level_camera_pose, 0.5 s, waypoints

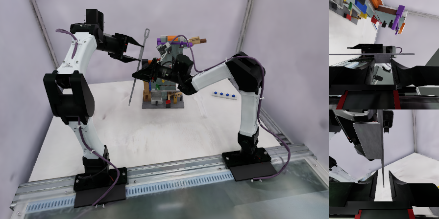R -121 427 766, -96 -25 12, 1 39 92, 33. L -108 339 782, 68 46 58, 28 -89 37, 49. Camera 727, 0 63 77, 100 0 0
R470607442404475512501539592033 L473585445568546558528411537049

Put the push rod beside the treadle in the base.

R467607441404476513502539592033 L473585445568546558528411537007
